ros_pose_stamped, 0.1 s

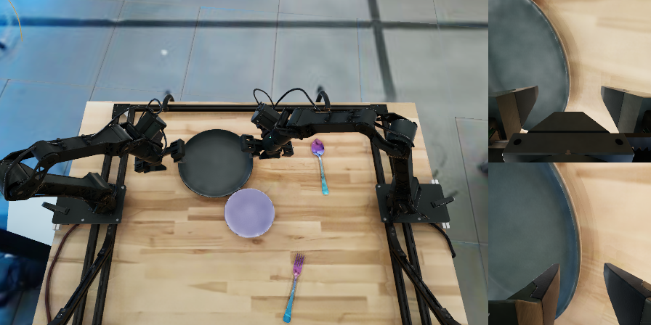R 158 -17 54, -6 47 -88, 10 -87 -48, 33. L 128 253 54, 5 -47 -88, -11 87 -47, 77. Camera -295 26 1030, 40 0 -91, 0 -100 0
right_pose: {position: {x: 0.1579, y: -0.0171, z: 0.0538}, orientation: {x: -0.968, y: -0.055, z: 0.016, w: 0.245}}
right_gripper: {position: 0.0332}
left_pose: {position: {x: 0.1283, y: 0.2526, z: 0.0543}, orientation: {x: -0.060, y: 0.968, z: -0.244, w: 0.008}}
left_gripper: {position: 0.0770}

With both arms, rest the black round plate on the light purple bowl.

right_pose: {position: {x: 0.1577, y: -0.0124, z: 0.0471}, orientation: {x: -0.967, y: -0.058, z: 0.014, w: 0.246}}
right_gripper: {position: 0.0343}
left_pose: {position: {x: 0.1283, y: 0.2498, z: 0.0493}, orientation: {x: -0.061, y: 0.967, z: -0.245, w: 0.009}}
left_gripper: {position: 0.0560}
